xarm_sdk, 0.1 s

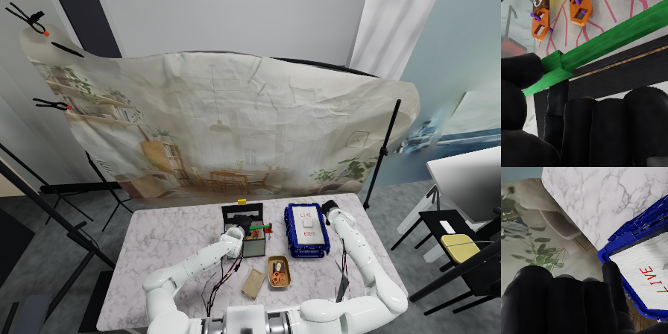R 534 -488 243, -1 -20 -98, -100 8 0, 61, tips -36 -116 203, -22 -193 201, -30 -137 94, -13 -136 82, 2 -128 80. L 502 -38 241, 1 -39 -92, 100 2 0, 16, tips -27 155 183, -18 167 177, -29 139 86, -18 136 76, 1 131 70. Camera -122 -17 1337, 70 -4 -71, -8 -100 -2
right.set_servo_cartesian([534.1, -488.2, 243.3, -179.9, -11.5, -94.4])
right.set_gripper_position(566)
right.move_thumb(-35.8, -115.8, 203.3)
right.move_index(-22.4, -193.2, 201.3)
right.move_middle(-29.7, -137.2, 94.3)
right.move_ring(-13.3, -136.3, 82.4)
right.move_little(1.9, -128.2, 80.2)
left.set_servo_cartesian([501.8, -38.1, 241.0, 179.9, 22.8, 90.9])
left.set_gripper_position(142)
left.move_thumb(-27.2, 154.8, 182.5)
left.move_index(-18.2, 167.0, 177.3)
left.move_middle(-29.0, 139.1, 85.7)
left.move_ring(-18.0, 136.3, 75.9)
left.move_little(0.8, 130.6, 69.6)

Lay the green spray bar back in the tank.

right.set_servo_cartesian([534.2, -488.0, 243.5, -179.9, -11.5, -94.4])
right.set_gripper_position(598)
right.move_thumb(-35.0, -116.5, 203.2)
right.move_index(-22.3, -193.1, 201.2)
right.move_little(1.9, -128.3, 80.1)
left.set_servo_cartesian([501.0, -41.9, 230.0, 179.9, 22.9, 90.6])
left.set_gripper_position(0)
left.move_thumb(-27.4, 154.7, 182.6)
left.move_index(-18.3, 167.1, 177.4)
left.move_little(0.9, 130.5, 69.7)
